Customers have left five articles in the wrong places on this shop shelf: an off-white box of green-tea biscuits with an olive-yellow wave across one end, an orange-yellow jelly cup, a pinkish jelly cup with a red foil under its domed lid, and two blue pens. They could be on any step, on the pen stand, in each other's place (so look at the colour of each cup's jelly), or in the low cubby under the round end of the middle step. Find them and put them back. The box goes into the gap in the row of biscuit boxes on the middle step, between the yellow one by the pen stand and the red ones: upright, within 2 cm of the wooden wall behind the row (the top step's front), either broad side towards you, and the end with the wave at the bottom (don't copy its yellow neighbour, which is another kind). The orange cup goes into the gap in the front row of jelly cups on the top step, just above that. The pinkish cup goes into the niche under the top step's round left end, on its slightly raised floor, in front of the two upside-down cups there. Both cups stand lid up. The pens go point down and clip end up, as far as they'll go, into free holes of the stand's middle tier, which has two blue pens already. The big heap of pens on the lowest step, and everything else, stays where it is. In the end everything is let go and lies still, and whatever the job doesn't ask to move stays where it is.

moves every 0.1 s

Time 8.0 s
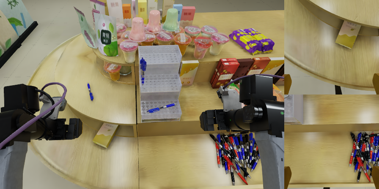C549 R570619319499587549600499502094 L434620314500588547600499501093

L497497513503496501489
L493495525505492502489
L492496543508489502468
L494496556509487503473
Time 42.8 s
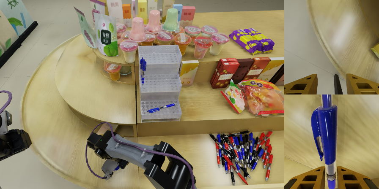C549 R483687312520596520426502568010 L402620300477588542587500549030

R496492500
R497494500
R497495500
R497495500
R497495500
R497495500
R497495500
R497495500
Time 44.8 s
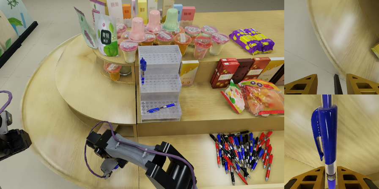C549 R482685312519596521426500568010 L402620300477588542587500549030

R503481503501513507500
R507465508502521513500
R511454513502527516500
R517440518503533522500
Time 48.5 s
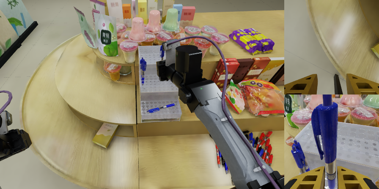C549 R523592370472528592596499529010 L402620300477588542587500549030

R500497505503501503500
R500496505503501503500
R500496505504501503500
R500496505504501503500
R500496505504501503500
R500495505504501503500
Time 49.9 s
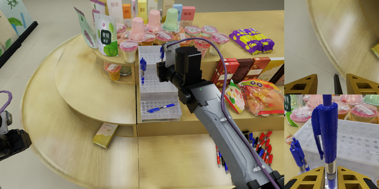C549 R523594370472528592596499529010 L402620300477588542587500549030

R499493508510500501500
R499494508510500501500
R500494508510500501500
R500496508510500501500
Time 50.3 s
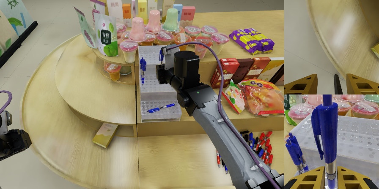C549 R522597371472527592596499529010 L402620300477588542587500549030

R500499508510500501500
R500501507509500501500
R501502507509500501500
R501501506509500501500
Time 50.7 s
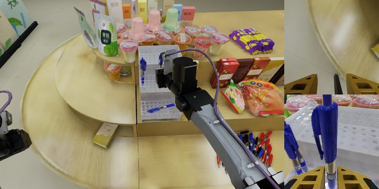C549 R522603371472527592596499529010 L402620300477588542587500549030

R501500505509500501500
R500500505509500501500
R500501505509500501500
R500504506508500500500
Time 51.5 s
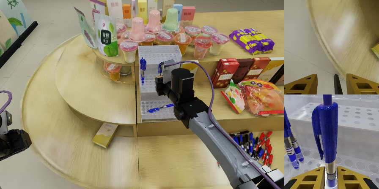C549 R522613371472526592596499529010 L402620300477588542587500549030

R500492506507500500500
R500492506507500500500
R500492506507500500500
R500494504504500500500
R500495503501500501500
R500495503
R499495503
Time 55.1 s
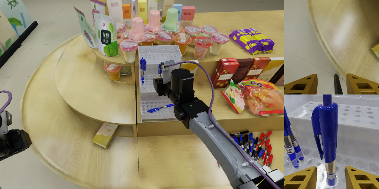C549 R522613371472527592596499529030 L402620300477588542587500549030

R500497501
hold
hold
hold
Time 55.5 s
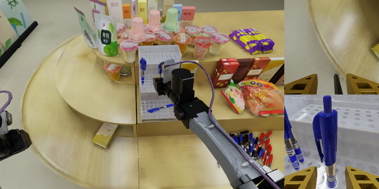C549 R522612371472525593596499529030 L402620300477588542587500549030

hold
hold
hold
hold
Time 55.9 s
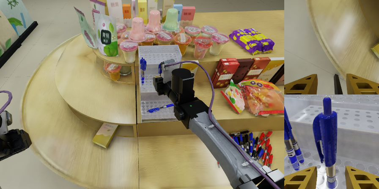C549 R522612371472525593596499529030 L402620300477588542587500549030

hold
hold
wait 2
R503508491496500498500
R506516481493500497500
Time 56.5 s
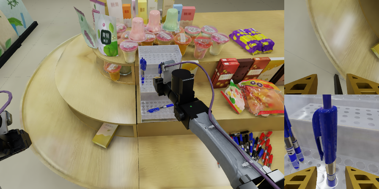C549 R523613370472526592596499529030 L402620300477588542587500549030

R508516470493499495500
R508514463493498493500
R507505460494495489500
R506498459495493485500
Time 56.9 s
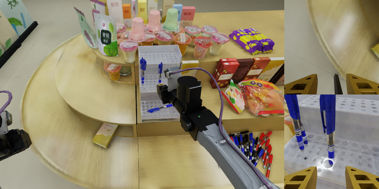C549 R526612359472529592595497530030 L402620300477588542587500549030

R506505458492489474500
R505516457488485466500
R504524461483480454500
R504526463480475445500
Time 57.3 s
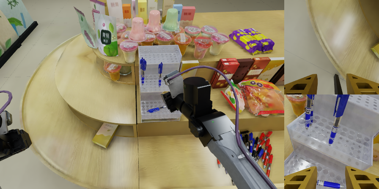C549 R529610348473543586587473541030 L402620300477588542587500549030

R502523463479469440500
R502529464476465436500
R504534466475463435500
R507533467475461436500
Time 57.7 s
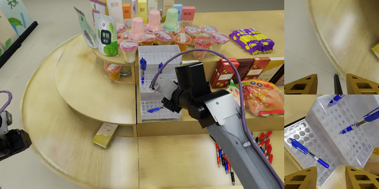C549 R527608343476564573553446565030 L402620300477588542587500549030

R509533471477463442500
R510532474478464447500
R509533481481469454500
R507532488484472460500
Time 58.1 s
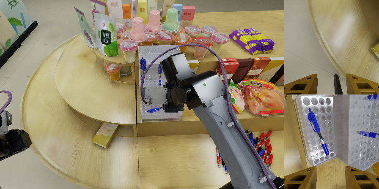C549 R526613339491583555498444583030 L402620300477588542587500549030

R506539498486480469500
R506545506487486476500
R505537504490491484500
R503529501493493491500
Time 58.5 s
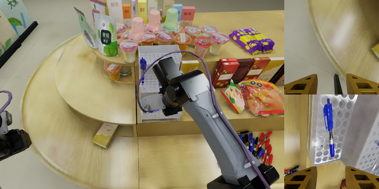C549 R527621340499588548478453586030 L402620300477588542587500549030

R501520501496495494500
R502514501497496495500
R503507499498497496500
R503505497498498496500
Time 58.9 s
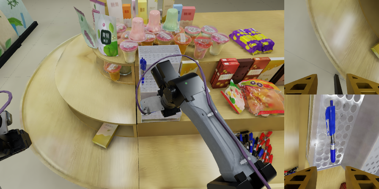C549 R526625342499588547476454585030 L402620300477588542587500549030

R504505495497498496500
R505505494497498496500
R505504495497498496500
R504503496497498497500
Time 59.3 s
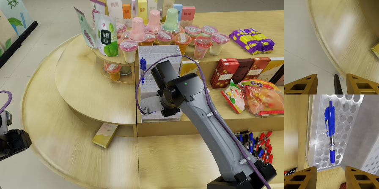C549 R526625342499588548476454585030 L402620300477588542587500549030

R504503495497498497500
R504503495497498496500
R505503495498498496500
R505503495497498496500
R505503495497498496500
R505503494497498496500
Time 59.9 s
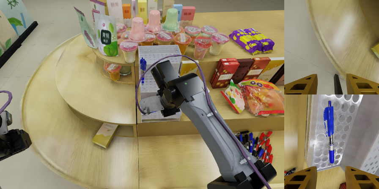C549 R526625342499588548476453585030 L402620300477588542587500549030

R505503494497498496500
R505503494497498496500
R505503494497498496500
R505503494497498496500
R504503494497499497500
R504503495497499497500
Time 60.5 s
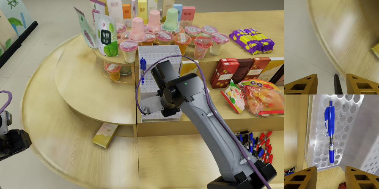C549 R526625342499588548474454585030 L402620300477588542587500549030

R504503495497500497500
R504503495497500498500
R504503495497500498500
R504502496498500498500
R504502496498500498500
R500510503495500499500
R496517511493499500500
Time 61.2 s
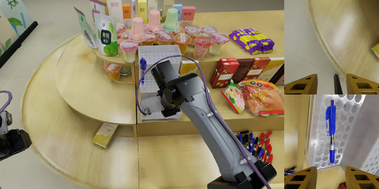C549 R527625342499588547474454585030 L402620300477588542587500549030

R498530515489500498500
R500543518484501496500
R499548514483500495500
R498544511484500495500
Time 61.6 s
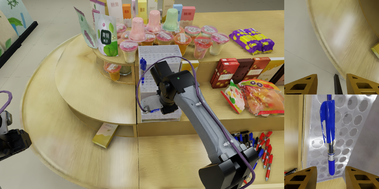C549 R527635349503592539474464589030 L402620300477588542587500549030

R497535504487499497500
R496528502489499498500
R497524500490499498500
R497523500491499498500
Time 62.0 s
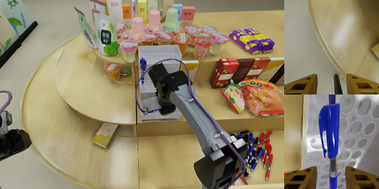C549 R527640350505594534473469591030 L402620300477588542587500549030

R499511500496500499500
R500502499500500499500
R501502498
R501503498
R500503498
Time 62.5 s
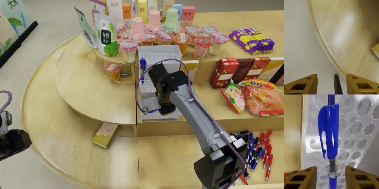C549 R527640350505594534473469591030 L402620300477588542587500549030

R500503498
R500503498
R500503498
R500503498
R500503498
R500503498
R500503498
R500503498
R500503498
R501503499
R498507503497500500500
R495512507497500501500
R494513507496500501494
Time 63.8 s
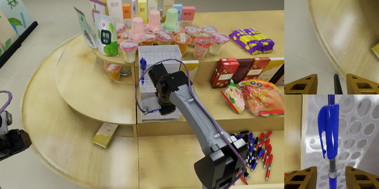C549 R527640350505594534473468591029 L402620300477588542587500549030

R494514507496500501494
R495515508496500500488
R495515507496500500488
R495515506496500500489
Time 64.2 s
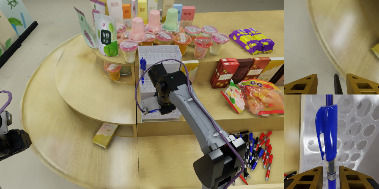C549 R527641351505594534473469591014 L402620300477588542587500549030

R495515506496500500492
R498507503498500500493
R500500499500500500494
R500500499500500500495
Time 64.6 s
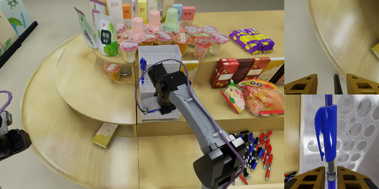C549 R527641351505594534473469591010 L402620300477588542587500549030

R500501499500500500495
R501493497502500501504
R502484494503500502500
R502477493505500503500
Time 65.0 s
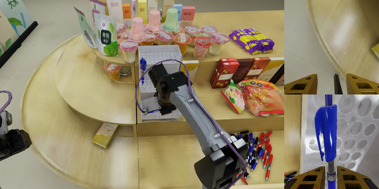C549 R527640350504594535473467591010 L402620300477588542587500549030

R502471493507500504500
R502473494506500503500
R502477495505500503500
R500489499
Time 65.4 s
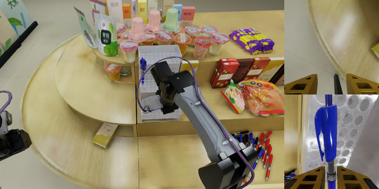C549 R528634349502592540474462589010 L402620300477588542587500549030

R499497501500500501500
R499498501
R499497500
R499497501
R499497501
R499497500
R499497501
R499497501
R499497501
R499497501
R499497500
R499497501
R499498501
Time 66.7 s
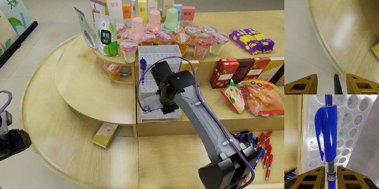C549 R528634349502592540474462589010 L402620300477588542587500549030

R499498501
R499498501
R499498501
R497492502503506508500
R495486503505513515500
R496471506511521524500
R498456509516526531500
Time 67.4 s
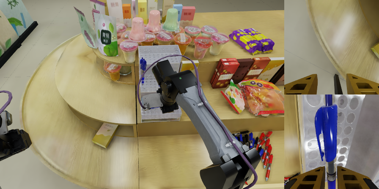C549 R528631349498590543488457589010 L402620300477588542587500549030

R500441513522531538500
R501432518525534543500
R501428523526535547500
R502427529527535550500
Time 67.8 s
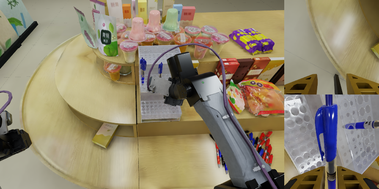C549 R530613351488574566533441573010 L402620300477588542587500549030

R506428533527534551500
R510428535528534551500
R511426535529532552500
R511425534530530553500
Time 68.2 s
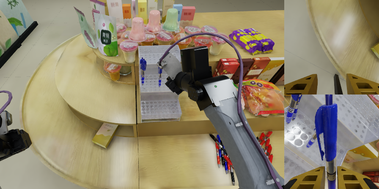C549 R533598359485551585577452542010 L402620300477588542587500549030

R512429532531527552500
R514433530531525551500
R513447525529521545500
R512455521527517539500
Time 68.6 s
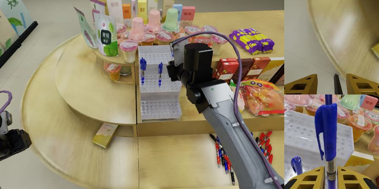C549 R535589368491528596597481515010 L402620300477588542587500549030

R510473515522512529500
R508484510519509522500
R507490505515506515500
R506490502513505511500
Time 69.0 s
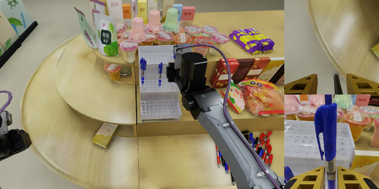C549 R536594371495521598600495507010 L402620300477588542587500549030

R506482500513503509500
R506478498513503507500
R505474497512502506500
R506473498512502506500
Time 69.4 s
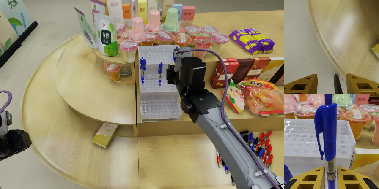C549 R536597372495519598600497505010 L402620300477588542587500549030

R505474498511502506500
R505477498510502505500
R505483498507502504500
R506488497504502503500
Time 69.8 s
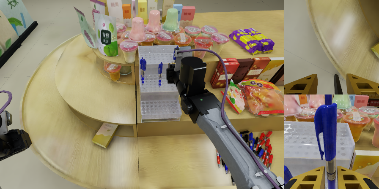C549 R536596372495517598600498505010 L402620300477588542587500549030

R506488497504502503500
R506488497504502503500
R505487497505502503500
R505487497505502503500
R505487497505502503500
R506487497505502504500
R505487497505502503500
R505487497505502503500
R506486497505502503500
R505487497505502503500
R505487497505502503500
R505487497505502503500
R505487497505502503500
R505487497505502503500
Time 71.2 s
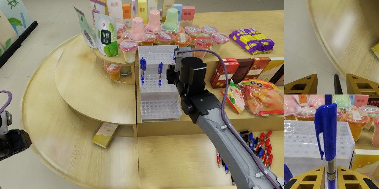C549 R536596371495518598600498505010 L402620300477588542587500549030

R505487498505502503500
R504488500504502503500
R503491501503501502500
R501494502502501502500
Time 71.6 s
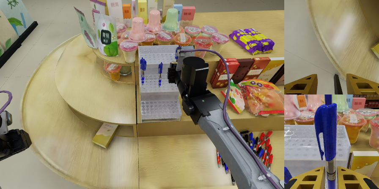C549 R537594371497516599600499504010 L402620300477588542587500549030

R500495501
R500495501
R500495501
R500495501
R498496502503499500500
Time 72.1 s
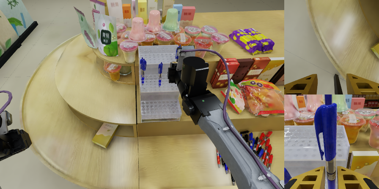C549 R538594371497515599600500503010 L402620300477588542587500549030

R497498502504498499500
R496503502504498498500
R496508502502497497500
R495508502502497497500
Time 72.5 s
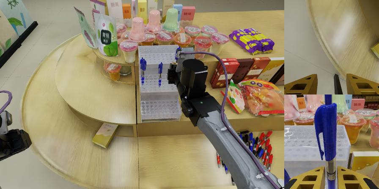C549 R537596371497513599600500503010 L402620300477588542587500549030

R495506502503497498500
R496508501503497498500
R496510501503497498500
R496511500502497498500
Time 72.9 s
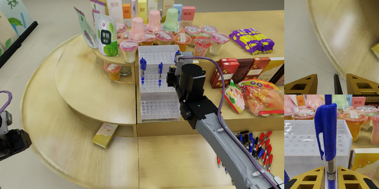C549 R537600372497512599600500503010 L402620300477588542587500549030

R496512500502497498500
R496512500502497498500
R496513500502497498500
R496514501502497497500
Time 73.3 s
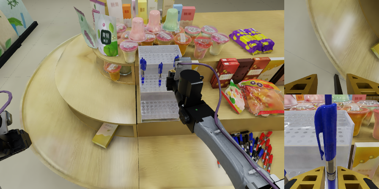C549 R537605372497512599600501503010 L402620300477588542587500549030

R495516502501497497500
R495523505499497497500
R494530507497497496500
R494530507497497496500
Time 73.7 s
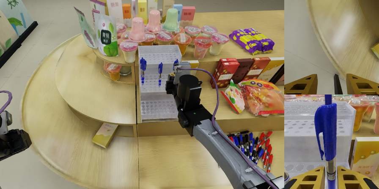C549 R537610371497512599600500503010 L402620300477588542587500549030

R494529508497497496500
R494524508497497496500
R493519508497497496500
R494518508497497496500
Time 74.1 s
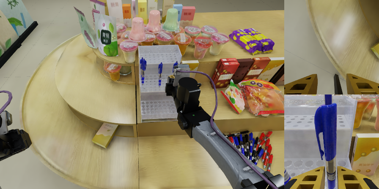C549 R537612371497512599600500503010 L402620300477588542587500549030

R494518508497497496500
R497509504497499498500
R500500500498500499500
hold
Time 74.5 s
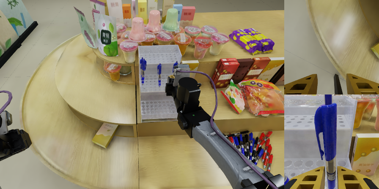C549 R537612371497512599600500503010 L402620300477588542587500549030

hold
hold
hold
hold
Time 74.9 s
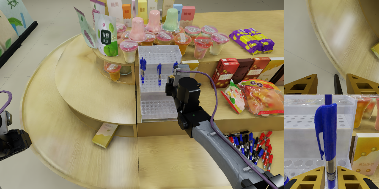C549 R537612371497512599600500503010 L402620300477588542587500549030

hold
hold
hold
hold
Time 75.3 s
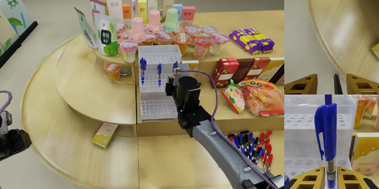C549 R537612371497514599600500503010 L402620300477588542587500549030

R500500500501500501500
R500500500501500501521
R500500500501500500521
R500500500501500500513
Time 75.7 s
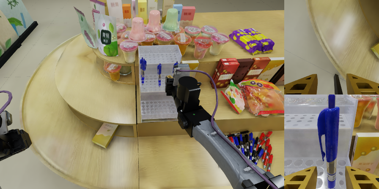C549 R537612371497514599600500503030 L402620300477588542587500549030

hold
hold
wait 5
R499505491498500499500
R498511482495500498500
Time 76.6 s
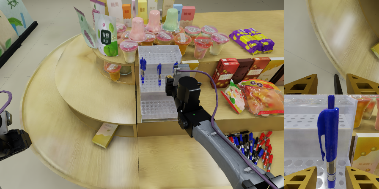C549 R538612371497513599600500503030 L402620300477588542587500549030

R498511471494499498500
R500508464494500498500
R500506461495498498510
R502507462494496498510
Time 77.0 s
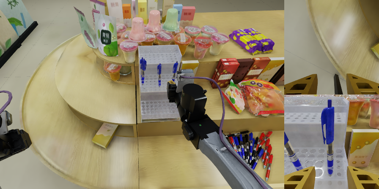C549 R538610362496513599600500504034 L402620300477588542587500549030

R511498474496497499521
R517489485498497499516
R530494507496499499534
R540500525493501498526
